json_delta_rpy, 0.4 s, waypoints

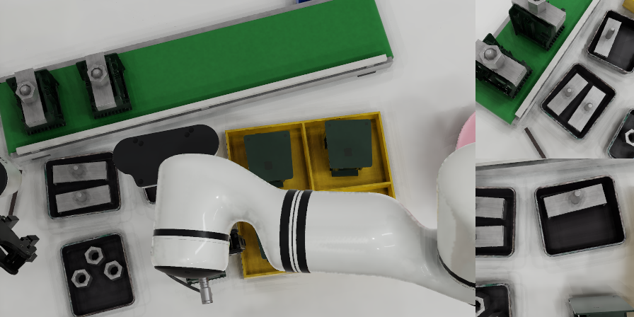R 283 50 53, 6 0 -100, -1 -100 0, 61. L 339 239 117, 14 -20 -97, -82 -57 0, 24. Camera 166 35 950, 23 -5 -97, -22 -97 0

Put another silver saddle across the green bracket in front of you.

{"right": {"position": {"x": 0.7, "y": -20.9, "z": 36.1}, "rotation": {"roll": 0.3, "pitch": -5.5, "yaw": 0.3}, "grip": 1.00}, "left": {"position": {"x": -0.1, "y": 0.1, "z": -0.2}, "rotation": {"roll": 0.1, "pitch": -0.1, "yaw": -0.1}}}
